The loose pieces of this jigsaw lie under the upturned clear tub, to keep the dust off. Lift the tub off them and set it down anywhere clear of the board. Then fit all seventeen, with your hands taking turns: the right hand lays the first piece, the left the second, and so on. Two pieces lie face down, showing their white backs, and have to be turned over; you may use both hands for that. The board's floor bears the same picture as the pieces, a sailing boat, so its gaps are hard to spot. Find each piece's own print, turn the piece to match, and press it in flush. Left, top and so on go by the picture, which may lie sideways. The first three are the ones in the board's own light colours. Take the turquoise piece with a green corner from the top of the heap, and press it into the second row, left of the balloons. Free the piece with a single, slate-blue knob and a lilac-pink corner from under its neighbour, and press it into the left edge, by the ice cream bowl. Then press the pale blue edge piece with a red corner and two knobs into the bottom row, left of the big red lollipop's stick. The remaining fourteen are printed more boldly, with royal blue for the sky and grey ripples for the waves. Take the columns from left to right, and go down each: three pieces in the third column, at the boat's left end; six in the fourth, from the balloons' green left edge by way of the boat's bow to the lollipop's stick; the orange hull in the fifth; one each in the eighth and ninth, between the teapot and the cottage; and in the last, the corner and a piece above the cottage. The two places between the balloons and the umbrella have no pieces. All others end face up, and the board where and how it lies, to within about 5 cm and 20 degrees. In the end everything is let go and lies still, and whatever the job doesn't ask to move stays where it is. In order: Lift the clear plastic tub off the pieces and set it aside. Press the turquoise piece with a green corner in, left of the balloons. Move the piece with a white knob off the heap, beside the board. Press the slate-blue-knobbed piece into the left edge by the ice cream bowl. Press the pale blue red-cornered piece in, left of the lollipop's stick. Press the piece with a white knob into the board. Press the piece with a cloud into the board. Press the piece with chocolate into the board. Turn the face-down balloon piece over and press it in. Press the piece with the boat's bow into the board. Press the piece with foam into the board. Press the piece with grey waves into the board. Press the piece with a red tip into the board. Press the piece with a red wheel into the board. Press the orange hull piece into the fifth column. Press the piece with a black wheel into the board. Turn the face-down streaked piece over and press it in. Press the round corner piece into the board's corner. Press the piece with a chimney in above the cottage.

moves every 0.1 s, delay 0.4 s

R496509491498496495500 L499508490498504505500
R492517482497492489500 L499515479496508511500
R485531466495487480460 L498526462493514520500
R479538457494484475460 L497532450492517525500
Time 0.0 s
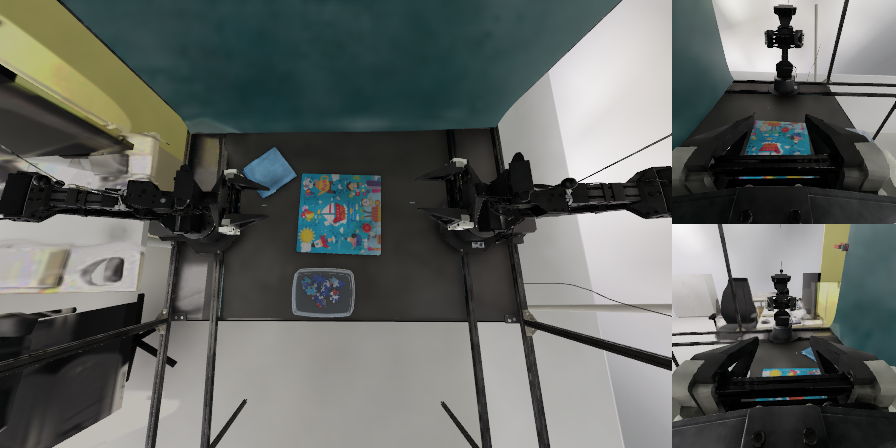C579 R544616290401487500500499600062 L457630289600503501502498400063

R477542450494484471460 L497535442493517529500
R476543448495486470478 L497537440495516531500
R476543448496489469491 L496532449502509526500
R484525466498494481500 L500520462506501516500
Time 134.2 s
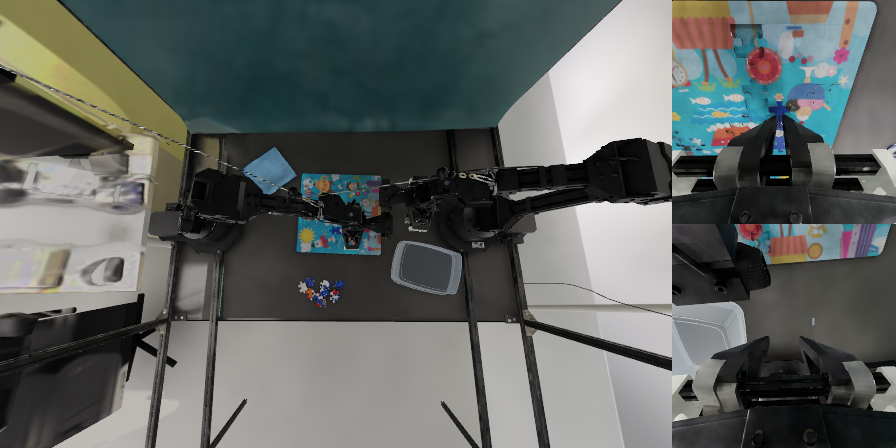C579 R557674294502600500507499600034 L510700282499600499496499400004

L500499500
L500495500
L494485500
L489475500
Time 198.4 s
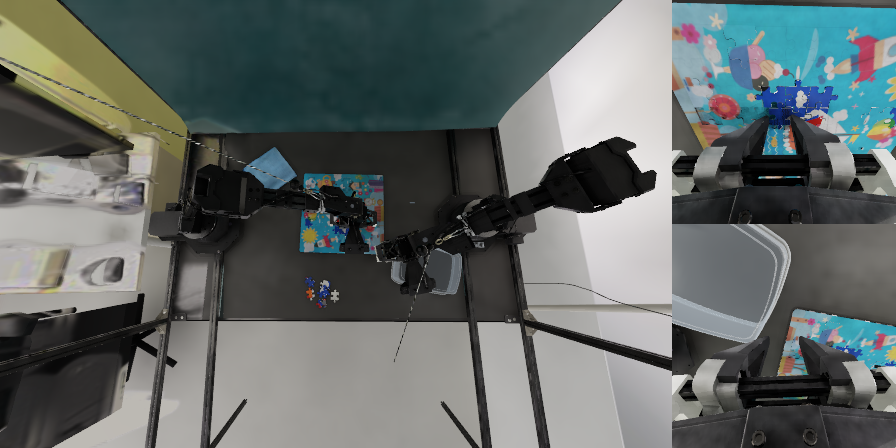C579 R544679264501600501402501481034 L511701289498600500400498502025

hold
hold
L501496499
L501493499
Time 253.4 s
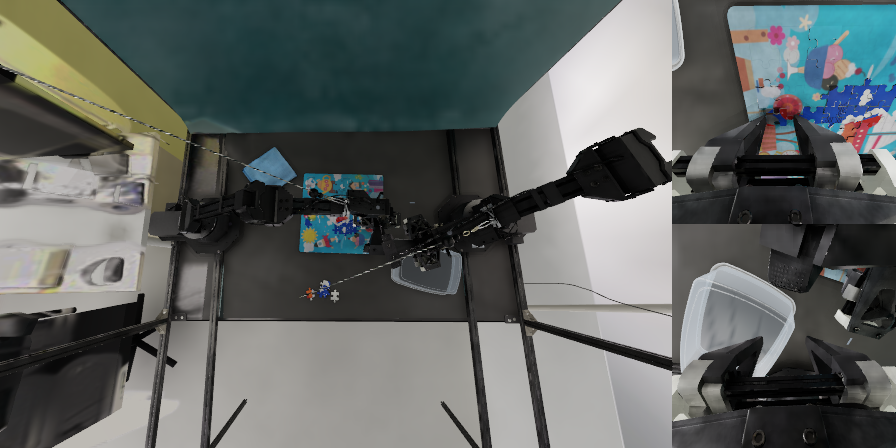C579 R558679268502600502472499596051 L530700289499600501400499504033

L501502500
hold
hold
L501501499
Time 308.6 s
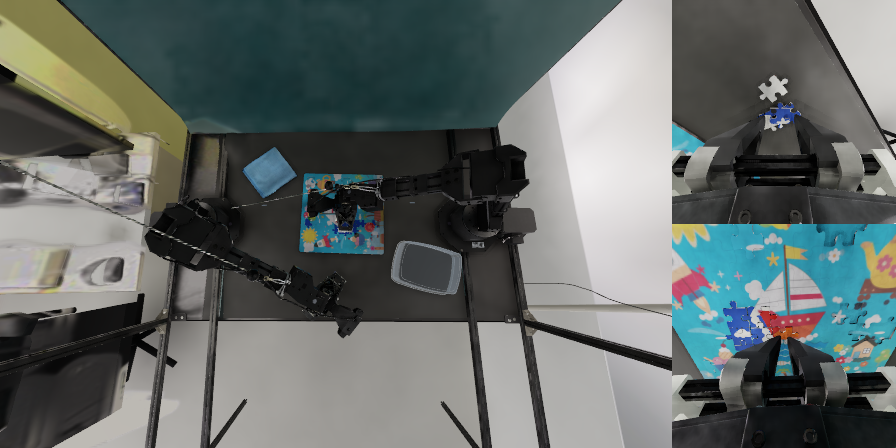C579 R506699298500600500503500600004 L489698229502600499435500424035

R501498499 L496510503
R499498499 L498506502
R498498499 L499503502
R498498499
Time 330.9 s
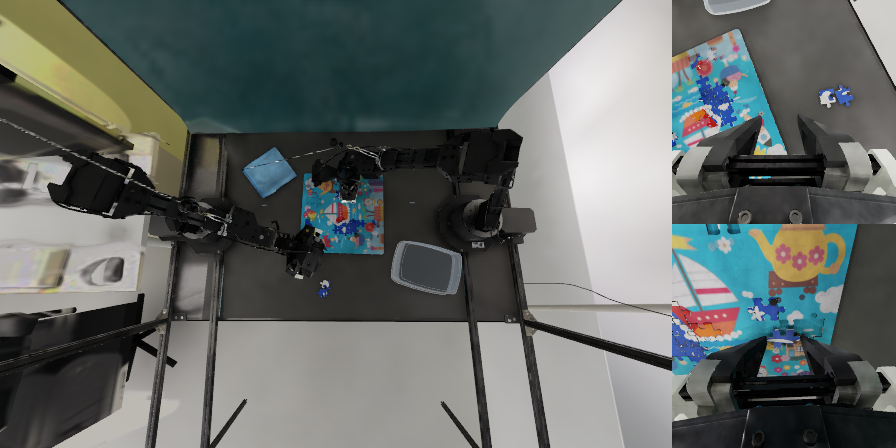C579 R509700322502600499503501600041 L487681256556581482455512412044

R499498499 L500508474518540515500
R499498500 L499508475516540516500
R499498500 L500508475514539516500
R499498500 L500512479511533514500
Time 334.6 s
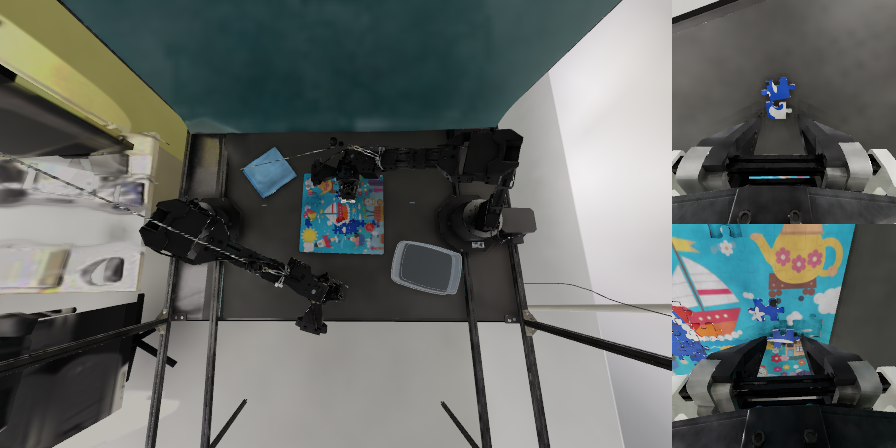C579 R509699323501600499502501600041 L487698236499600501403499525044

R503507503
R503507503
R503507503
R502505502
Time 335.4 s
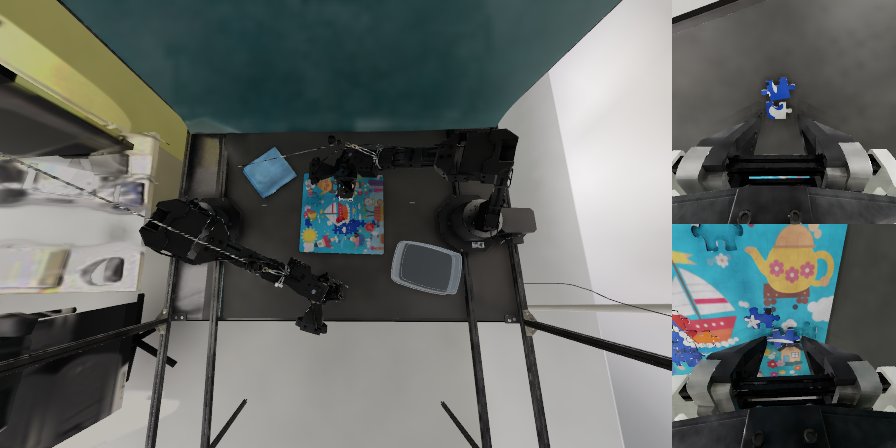C579 R507699324500600499502501600041 L487698236499600501403499525044

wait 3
R499500498
R498500495
R499500496
R498500497
R499500499
R501500502
R500499502
hold
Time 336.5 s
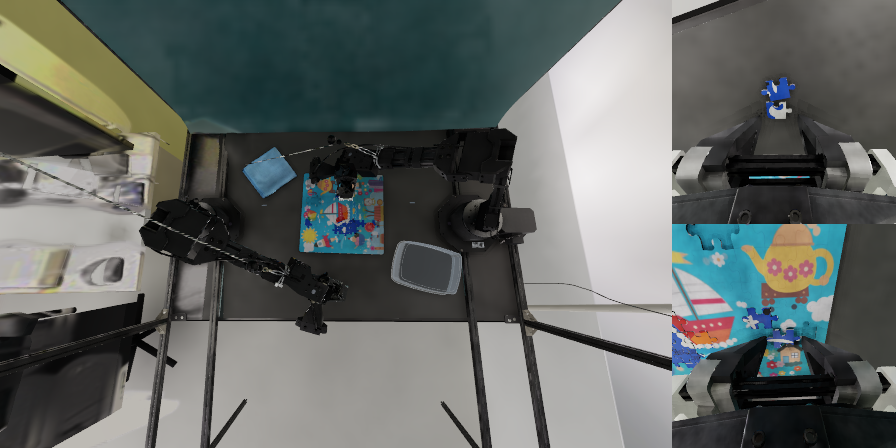C579 R507700324500600499503501600041 L487698236499600501403499525044

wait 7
R500500500500500500514
R500500500500500500509
R500499500500500500505
hold
hold
hold
hold
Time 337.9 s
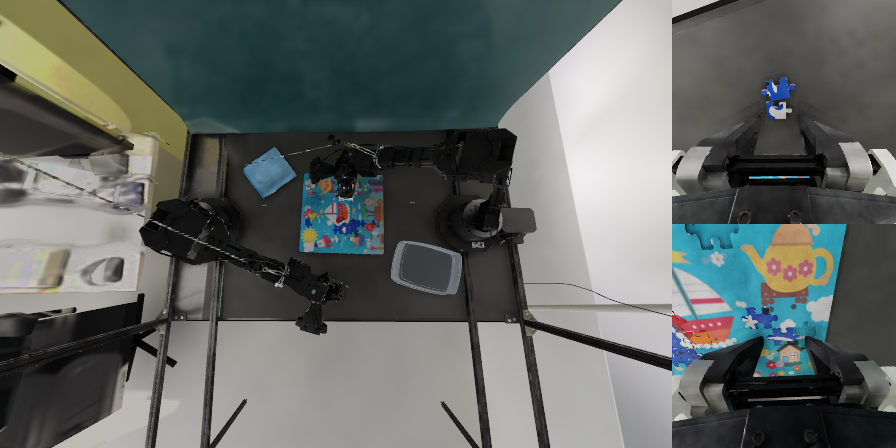C579 R507700325500600499503501600049 L487698236499600501403499525044

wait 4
R500500500500500500460 L500503498
R500500500500500500460 L500506498
R500501500500500500471 L500511498
R500501500500500500490 L499516499
R500503500 L498515500
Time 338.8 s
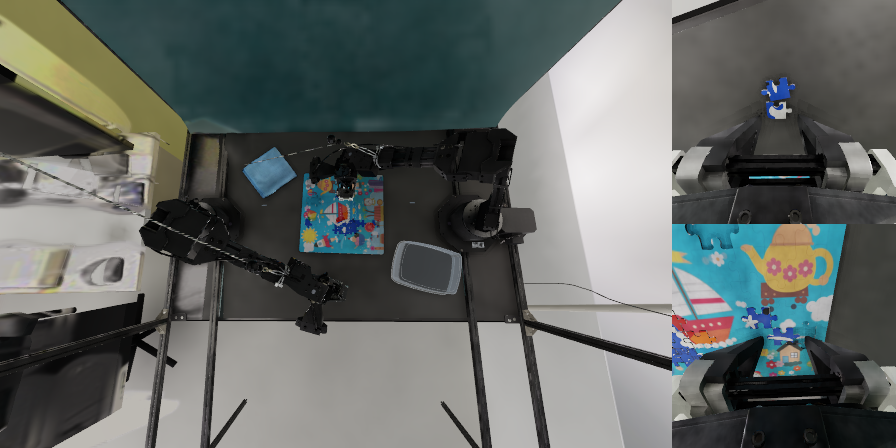C579 R507700325500600499503501600049 L487698236499600501403499525044

R500506500 L497513500
R500505500 L496511501
R501504500 L495511501
R501498500 L496510501
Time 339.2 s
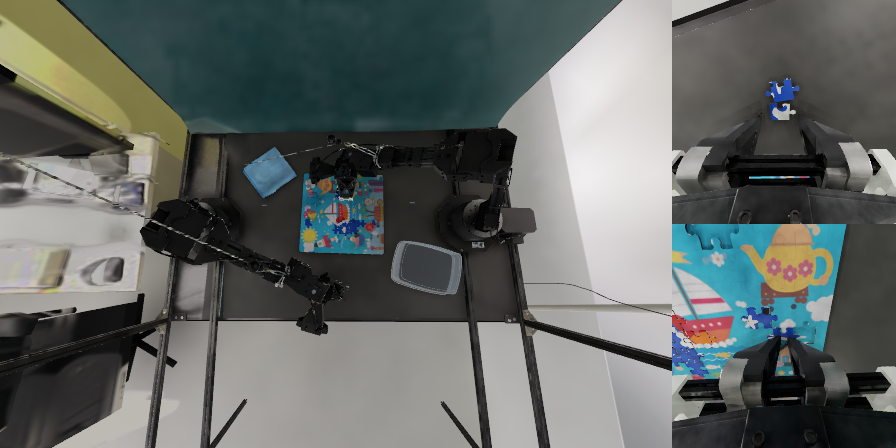C579 R507700325500600499503501600004 L488699235501600500403501525044

R500494500 L496510501
R501495500 L496508501
R500495500 L497505501
R499495501 L498503500
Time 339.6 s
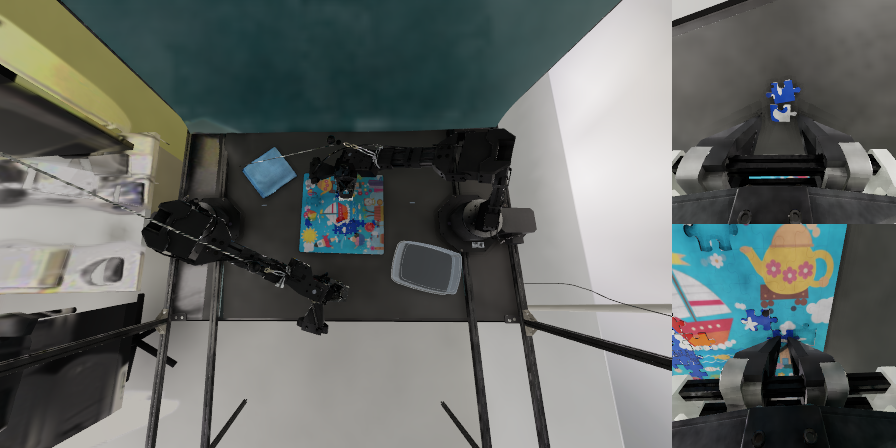C579 R507701325500600499503501600004 L488700235501600500403501525044

R499495501 L499501500
R499495501 L499501500
R499496501 L499501500
R499497500 L499501500
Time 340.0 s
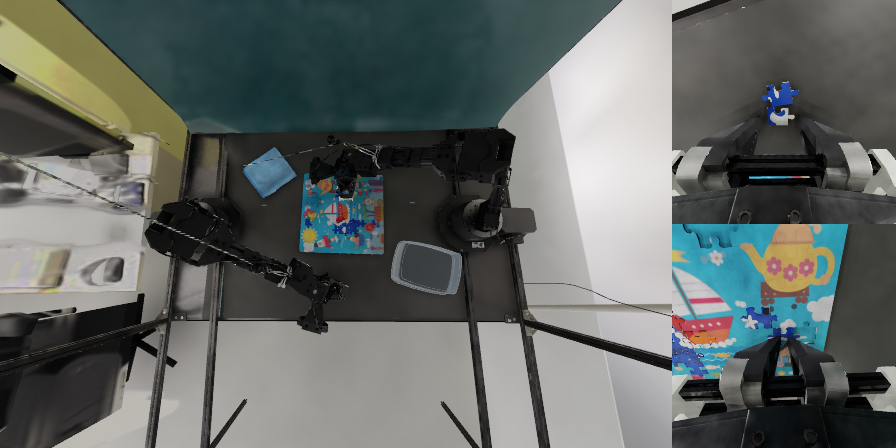C579 R507700325501600499503501600004 L487702235499600500403499525044

R499498500
hold
hold
hold
hold
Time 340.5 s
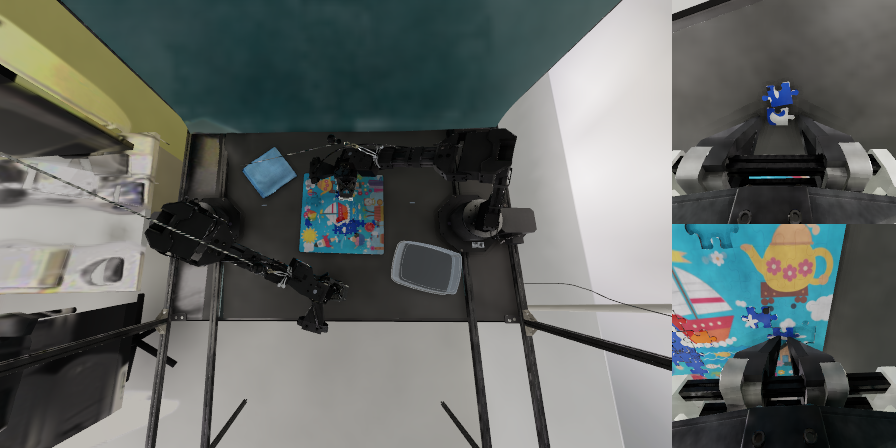C579 R507700325501600499503501600004 L487702235499600500403499525044

R502486498 L499500499500500500481
R504473497 L500500500500500500481
R521470479501502500533 L499501500500500500490
R537475462500503499533 L499501500500500500493
R551484447500502498521 L498488501500500500493
R557490441500501498505 L497475502500499500493
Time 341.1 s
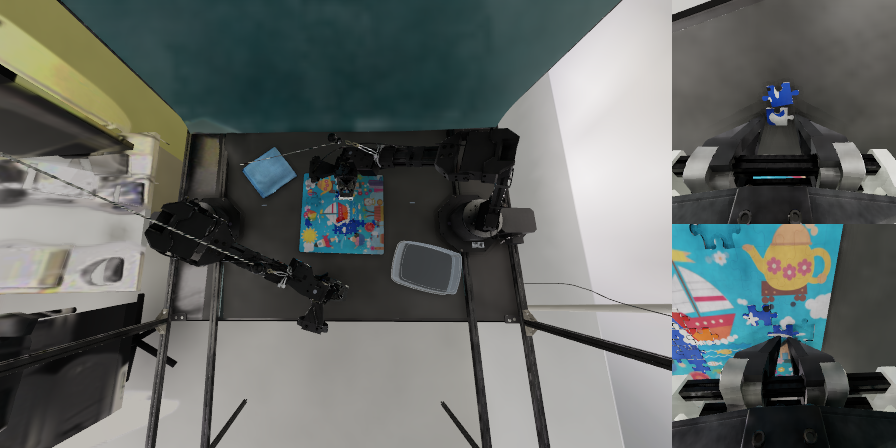C579 R507697325501600499503501600004 L487702235499600500403499525034

R559493440 L483470518500493500490
R559495440500497498500 L473468534499486498490
R547497434500493497500 L464476547499481497504
R537500429500490497500 L461485557498477497500
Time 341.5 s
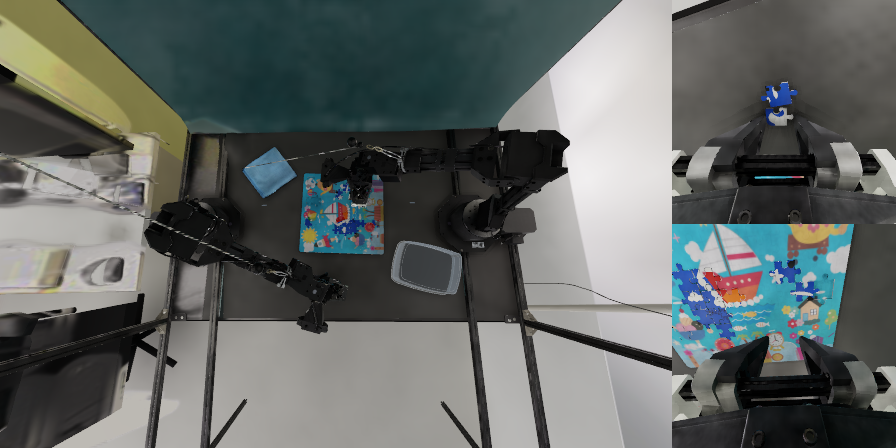C579 R517687315500600499507501600035 L487702235499600500403499525033

R511505426501490496500 L459491561499474497490
R489510428501490496500 L458494561499472498490
R465514436501494497500 L460495561499468498504
R451517443501497497500 L461497563499464498500
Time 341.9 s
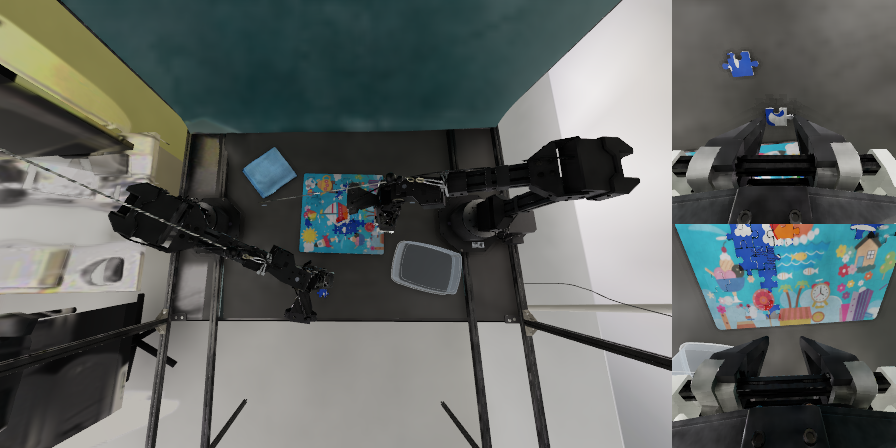C579 R536681291498600500505501600036 L474695246497600501401497510033

R444518448 L469498565499458498490
R442519449501501497500 L476499565500453499490
R441518448501502498500 L492499566500450499504
R442518448501503498500 L505499567500450499500
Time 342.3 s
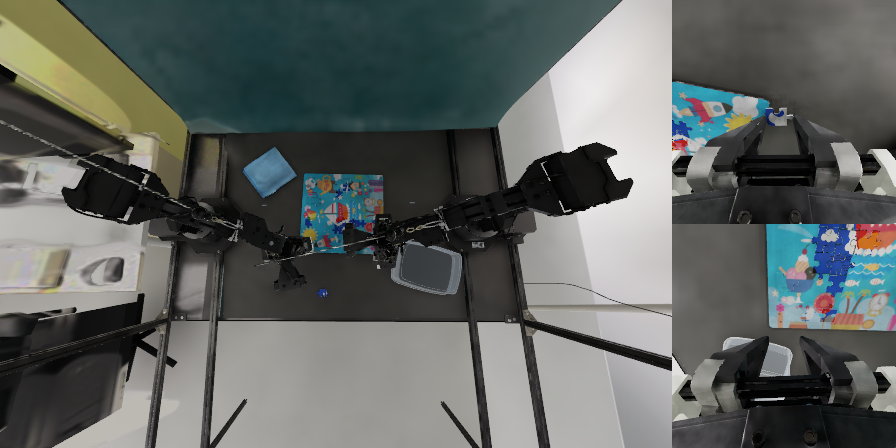C579 R530681266499600499495501600036 L458693267498600500404498474033

R443518448501504498500 L522500568500454499490
R444518449501504498500 L536500568501458498490
R455523458501503499500 L544499565501465498504
R465528466501503499500 L547499563501469498500
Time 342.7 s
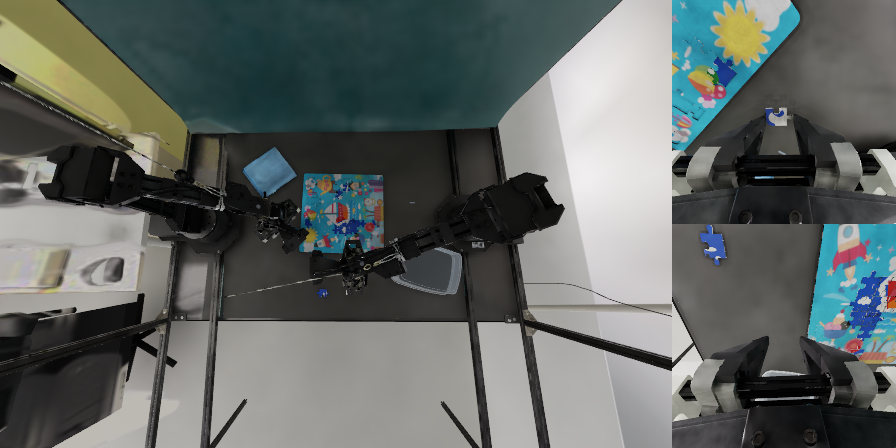C579 R508684249499600500498500600036 L451693289498600499434498425033

R481530480 L540503557501478498490
R493530491 L532507552501485498490
R499520497 L522508540501492499504
R500512497 L515507531501496499500
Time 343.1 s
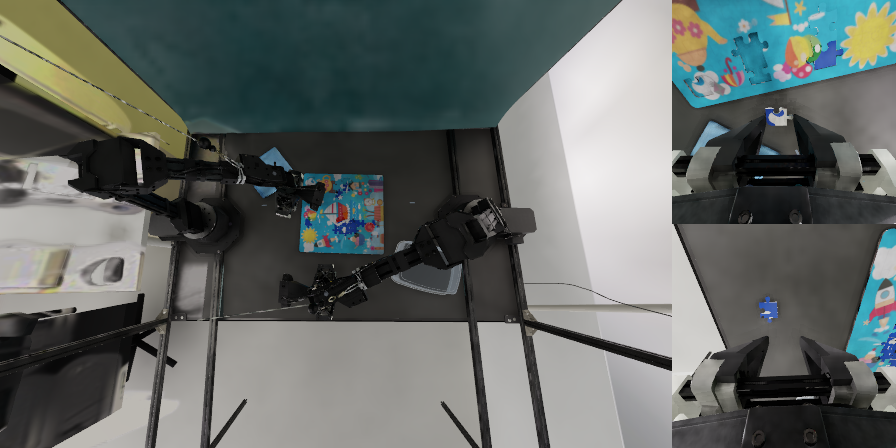C579 R489689233500600500504500600036 L461694310499600499478498402033

R501507498 L510502519501499498490
R501507498 L507498513
R501507498 L506496510501500498504
R502507498 L506495509
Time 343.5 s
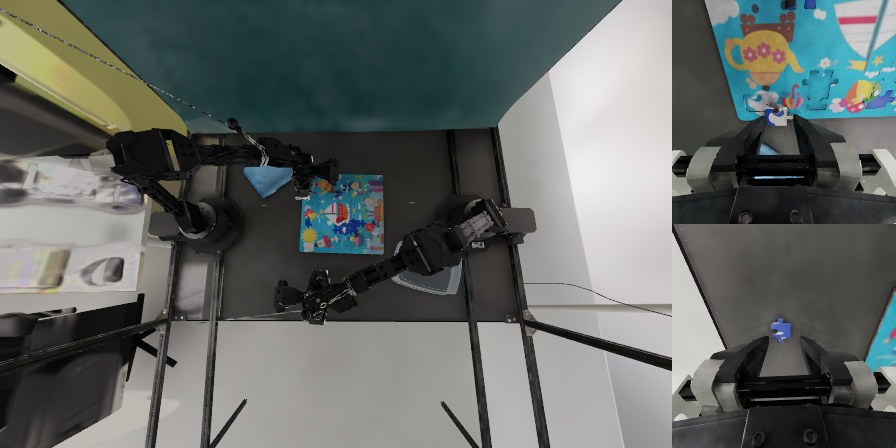C579 R485696230500600500505500600036 L470698325499600498495498400033

R502505498 L505495509501499498490
R501503498 L503497507
R501502499 L502498504501500499504
L502499502
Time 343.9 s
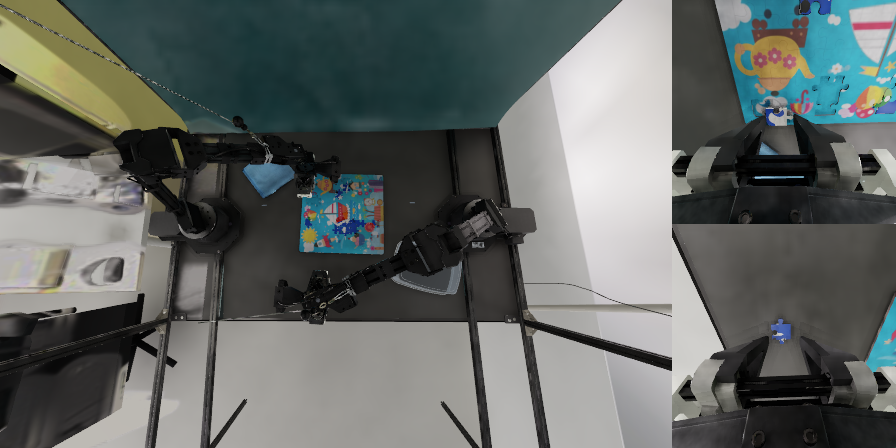C579 R485697230500600500505500600036 L472699327499600498495498400033

L501499501500500500490
hold
L500499500500500500504
hold
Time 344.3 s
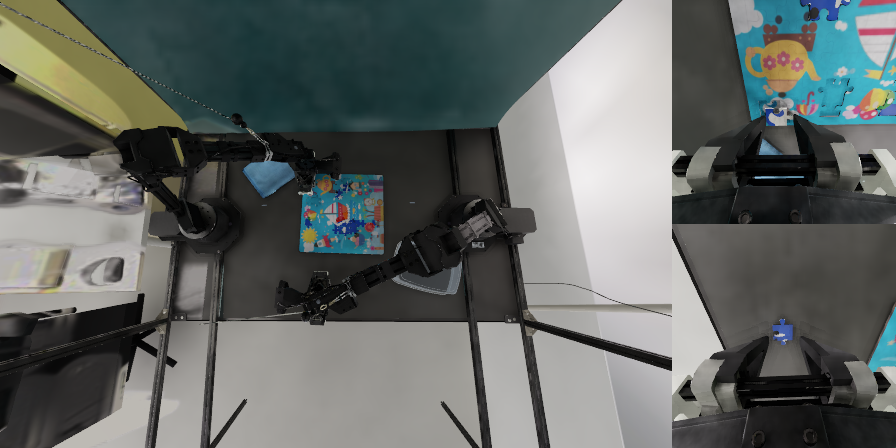C579 R485698229500600501505499600036 L472698329500600499496499400033

L499501500500500500490
L501504504
L504509508500500499504
L503507507
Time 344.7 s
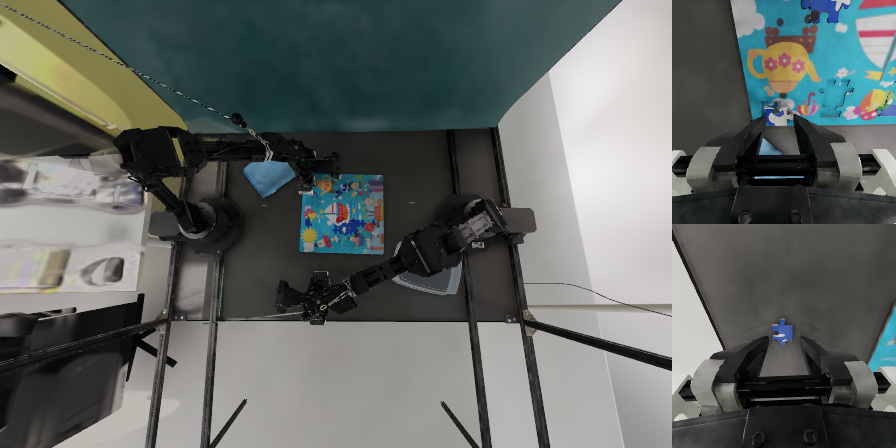C579 R485698229500600501505499600036 L473698329500600499496499400033

L502503504500500499490
L502500501
L501500500500500499504
hold
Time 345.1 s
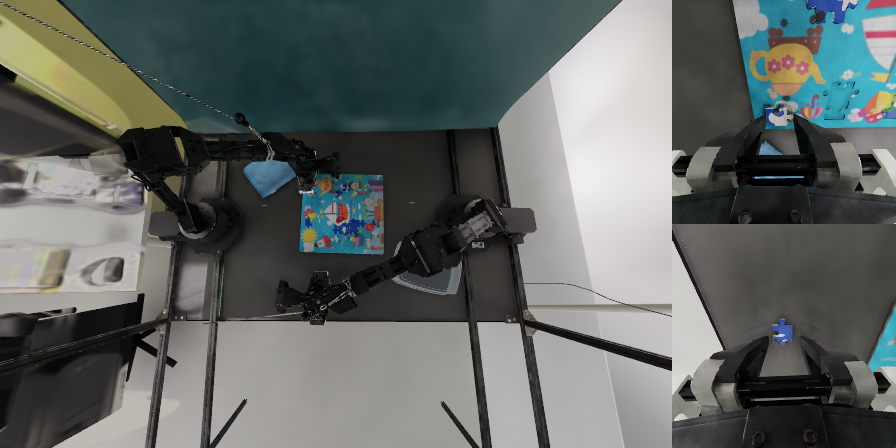C579 R485698229500600501505499600036 L473699330500600499495499400033

L501500500500500500490
hold
L500500500500500500504
L502500497
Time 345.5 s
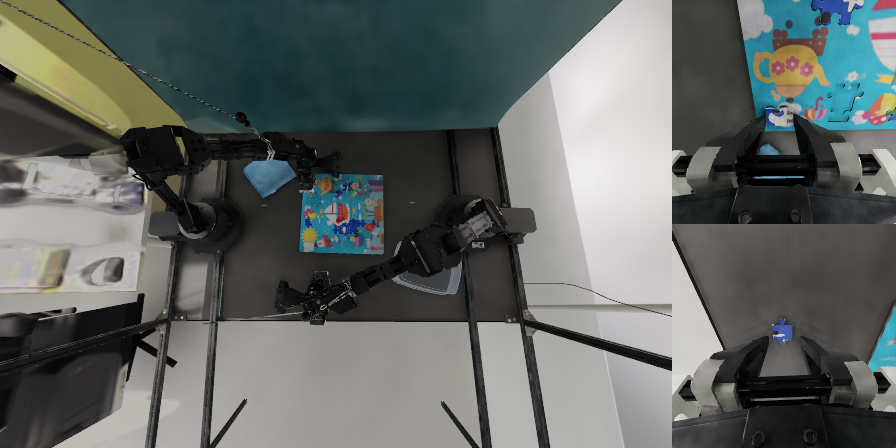C579 R485698229500600501505499600036 L473700331501600499495499400033

L503500494500500500490
L503500494
L502500495500500500504
L501500498
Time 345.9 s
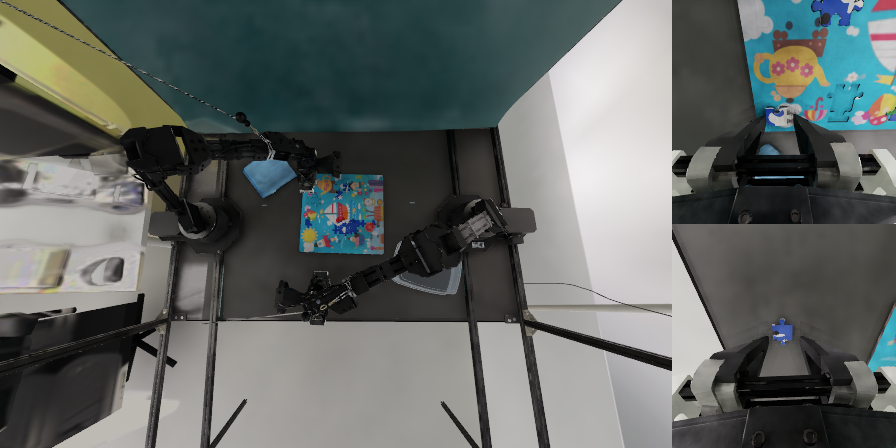C579 R485698229500600501505499600036 L473700331501600499495499400033

L500500500500500500490
hold
L500500500500500500504
hold
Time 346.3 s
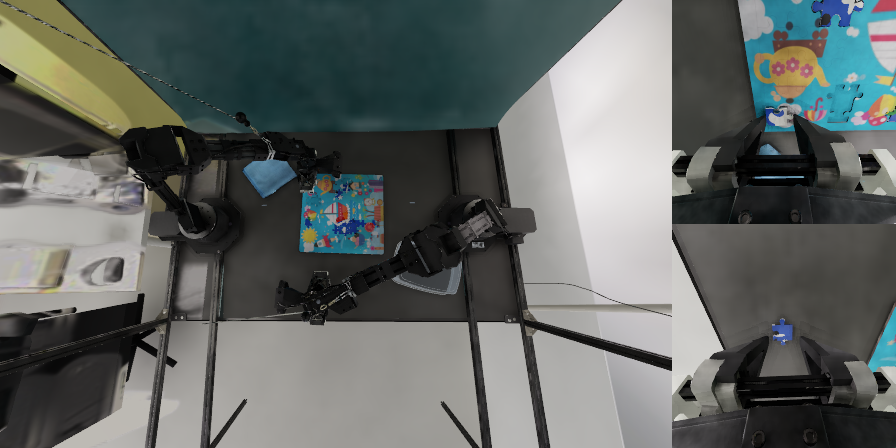C579 R485698229500600501505499600036 L474700331501600499496499400033

L500500499500500500490
hold
L500500499500500500504
hold
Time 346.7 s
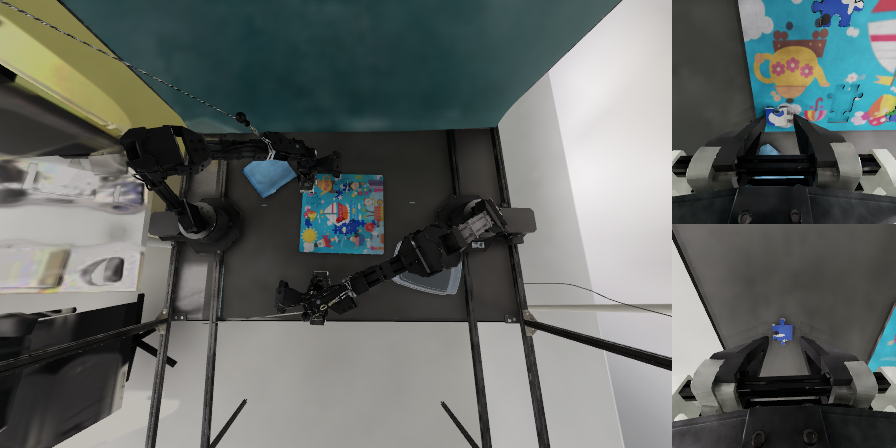C579 R485698229500600501505499600036 L474700331501600499496499400033

L500500499500500500490
hold
L500500499500501500504
hold
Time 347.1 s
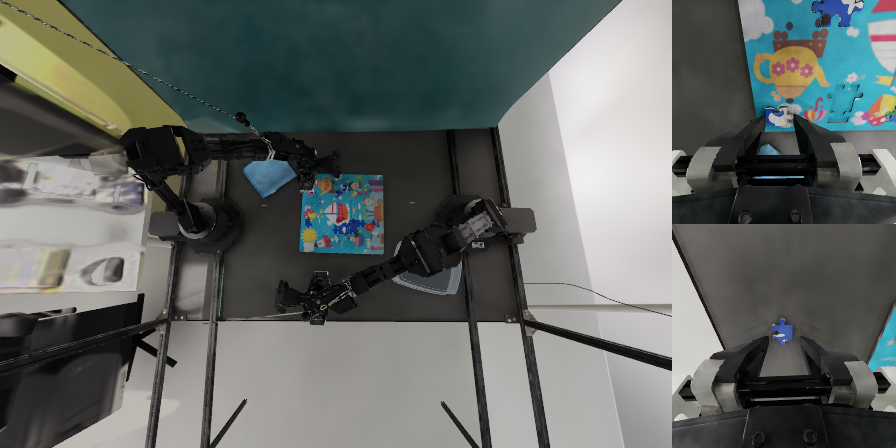C579 R485698229500600501505499600036 L474700331501600499496499400033

L500500500500500500514
L500500500500500500509
L500500500500500500505
hold
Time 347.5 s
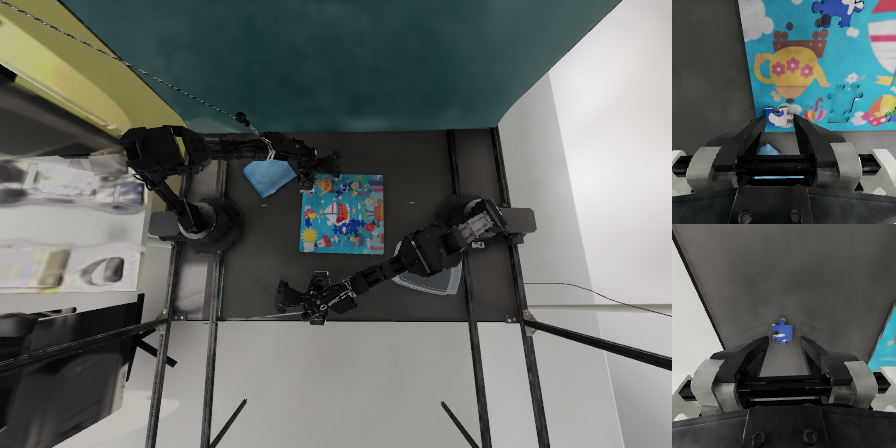C579 R485698229500600501505499600036 L474700331501600499496499400033

hold
hold
hold
hold
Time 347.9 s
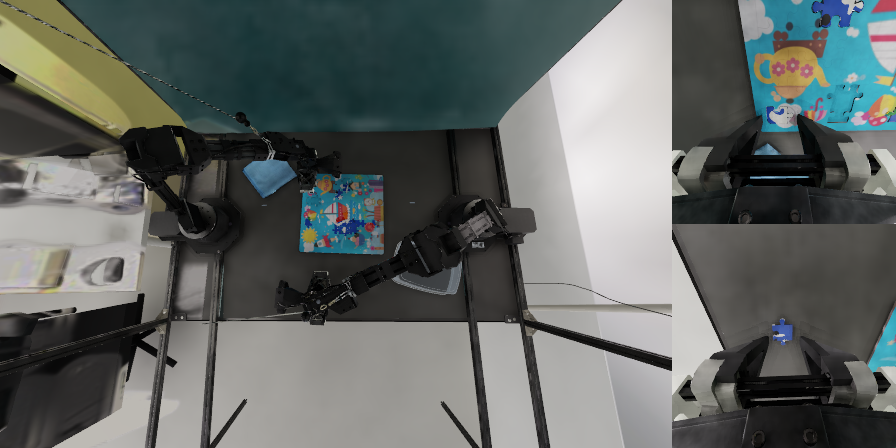C579 R485698229500600501505499600036 L474700331501600499496499400042

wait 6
R500504499 L500499502500500501465
R500507499 L500500503500499501465
R500512500 L500500504500499501479
R501516500 L500501503
R502514501 L500503503
R503510501 L500505503
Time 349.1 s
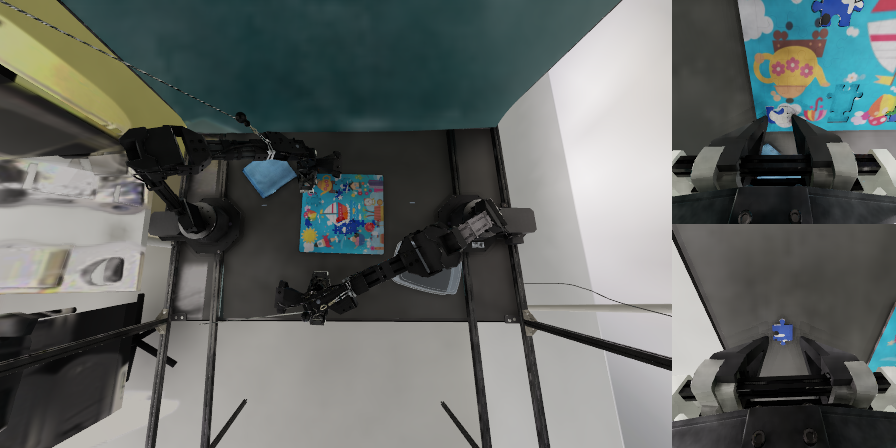C579 R485698229500600501505499600036 L474700331501600499496499400018

R502506501 L500504502
R503505501 L500502503
R502503501 L500498503
R501502501 L500493502
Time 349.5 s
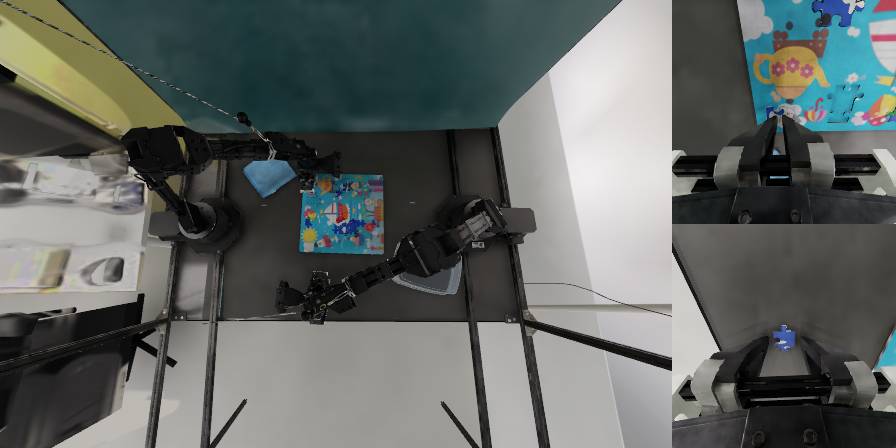C579 R485701229499600500505500600036 L474700331500600499496499400003

R501502500 L500494502
L501495503
L501495503
L501496503
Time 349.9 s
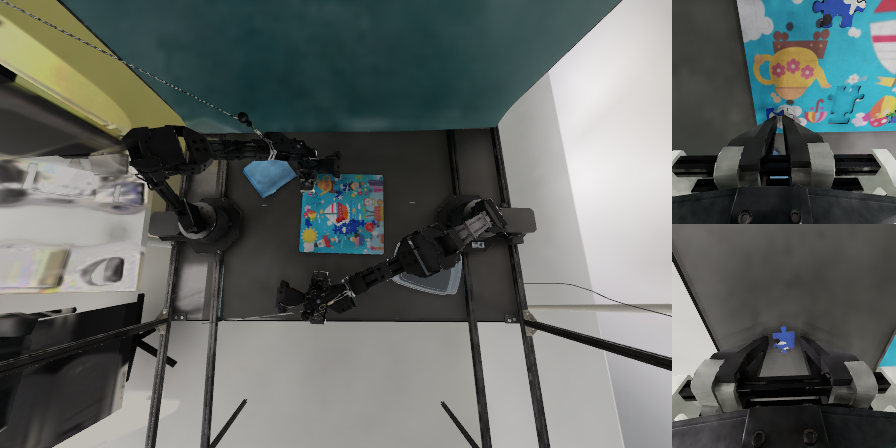C579 R485702229500600500505500600036 L474700331500600499496499400003

L501496503
L501496503
L501496503
L501496503
L501498502
L500498500
L500499500
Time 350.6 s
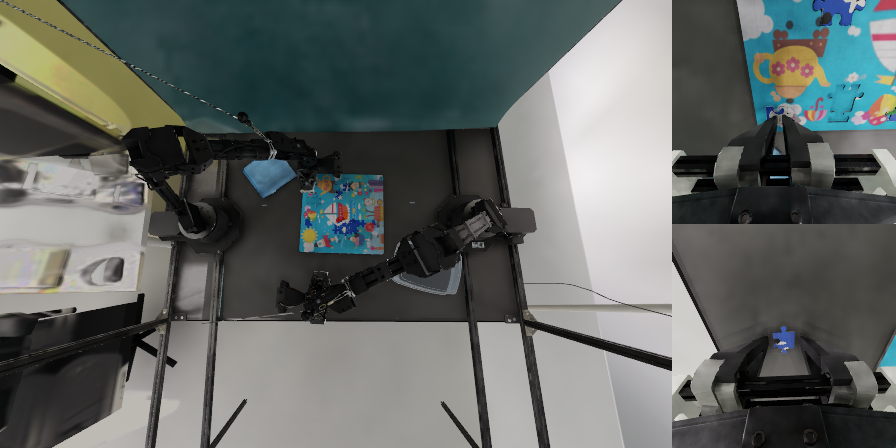C579 R485702229500600500505500600036 L473700331499600499496498400003

hold
hold
hold
R501501500500501500481 L499489499
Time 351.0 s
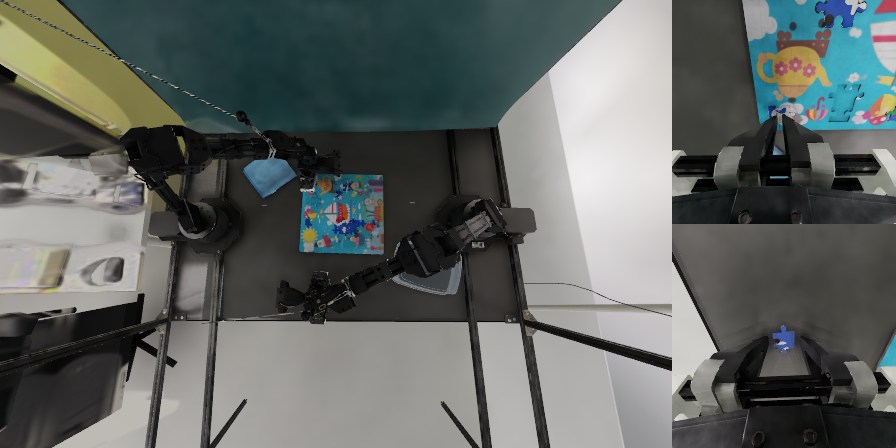C579 R485702229500600500505500600036 L474699332500600499496499400003

R501501500500501500481 L498478498
R501501503500500499489 L482468490500500500540
R501501503500500499493 L467465483500500500540
R501488504500500499493 L450469474500500501533
R501475505500500499493 L441476470499500501513
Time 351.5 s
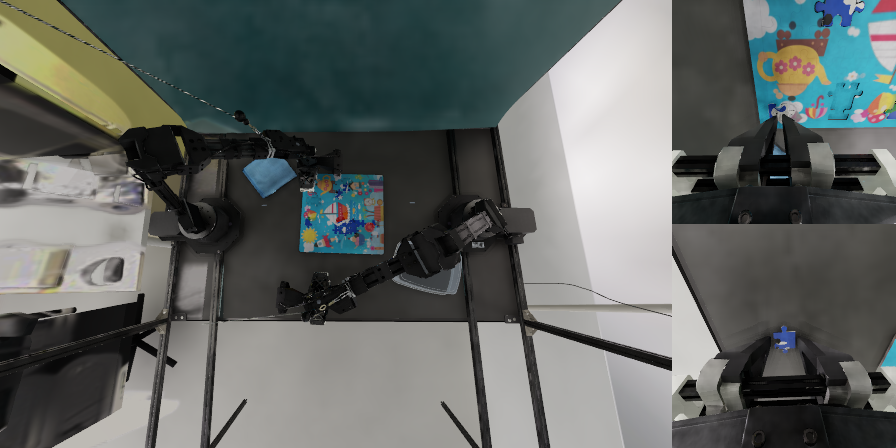C579 R485702228500600500505500600030 L473698332500600499496499400003

R506470527500498500490 L440480468
R509467548499497502490 L441482469
R510472567498498504490 L448487473498501503500
R511481576498498503490 L456490477498501503500
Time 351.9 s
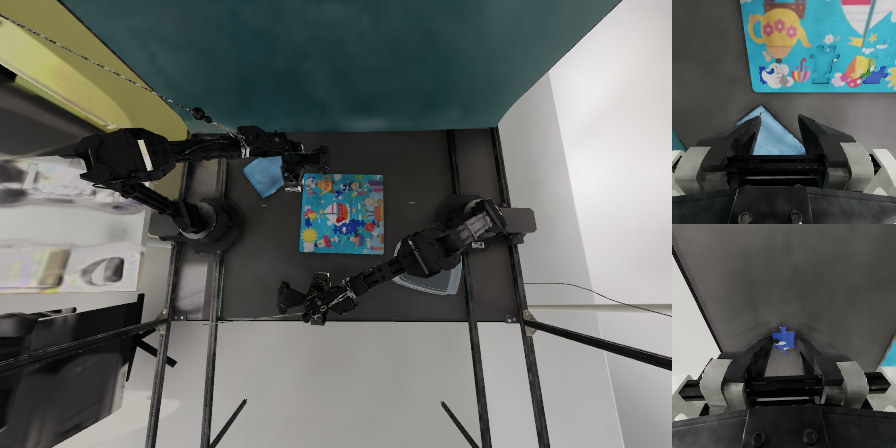C579 R486702228501600501505499600026 L462684326502600500497500400047

R514488576498498503490 L467496482498500504500
R516491573499499503490 L475499486498500504500
R517492571 L485504491498501504500
R517492572 L491507495498501503500
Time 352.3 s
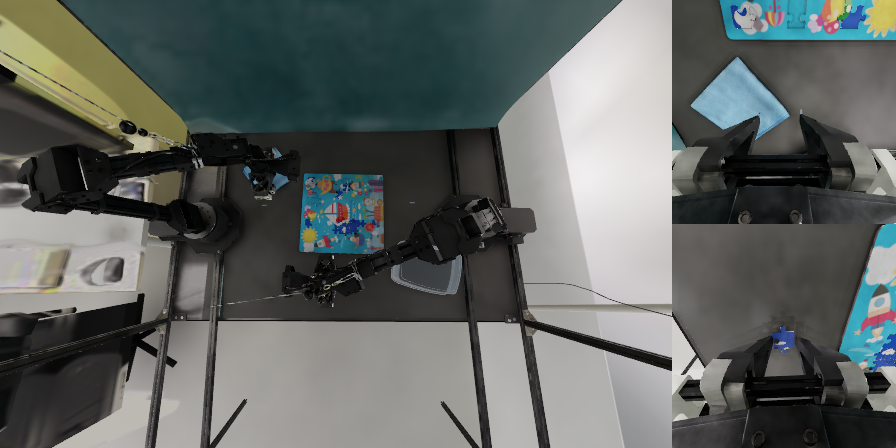C579 R492696245503600502500498600026 L444675317503600501497501400049

R516493573 L495508496498501503500
R516494574 L496508497498501503500
R517494574499502502490 L497508497498501503500
R517494575500503502490 L496509497498501503500
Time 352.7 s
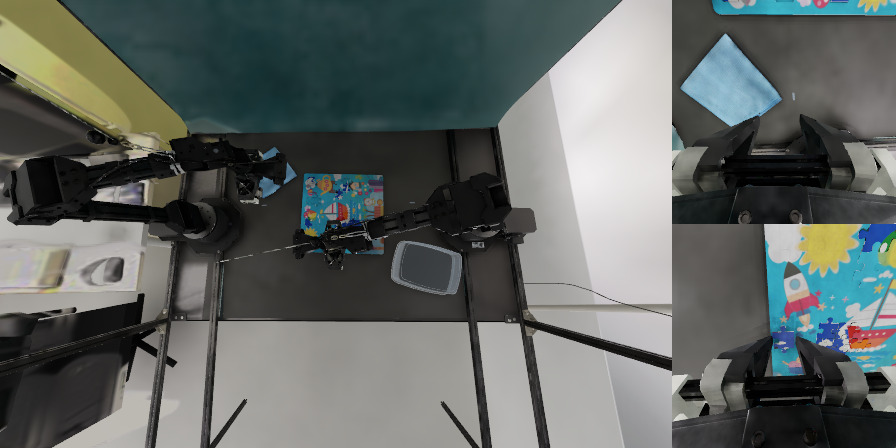C579 R498695271503600501498499600026 L437672314502600500497500400049

R517495573500503502490 L497507497499500503500
R517496572500503502490 L499504499
R509500562500503502490 L500502499
R501505554500503502490
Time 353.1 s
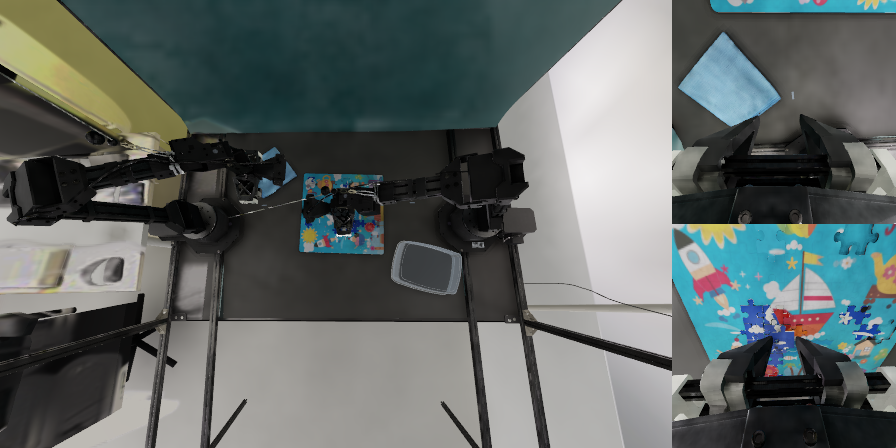C579 R505695294503600500498500600026 L437672314502600500497500400049

R493508538
R488510527
R489505514
R492501508
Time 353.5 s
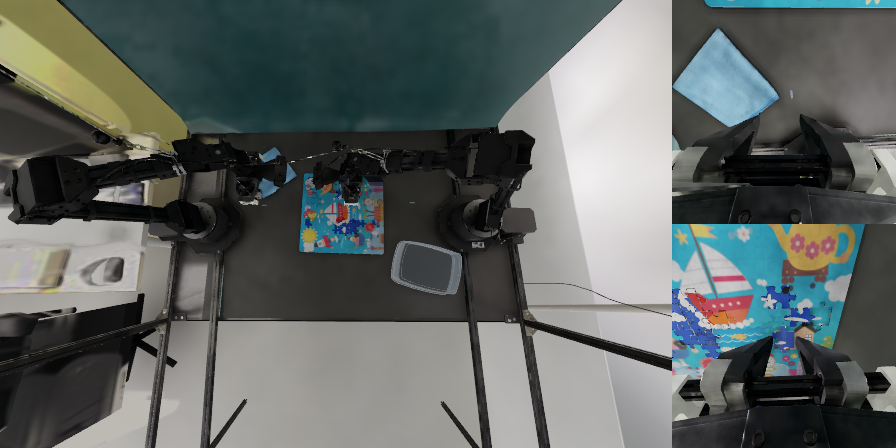C579 R511696321502600499502501600026 L436674313500600499497499400049

R493499504
R493499504
R494499504
R494498504
